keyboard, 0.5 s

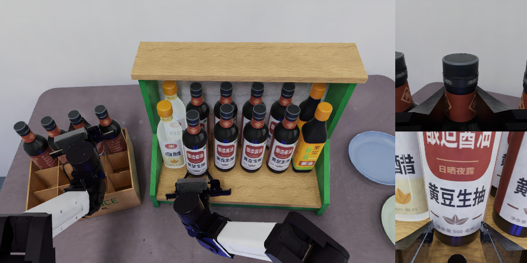R -37 777 435, -3 27 96, 100 -1 4, 47. L -361 655 533, -41 1 91, 91 0 41, 28. Camera 871, -4 80 60, 100 5 0

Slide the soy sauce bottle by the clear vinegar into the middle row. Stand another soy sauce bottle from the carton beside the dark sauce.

R> d2 f1 w17 x1 L> d2 r34 w1 e1 x18
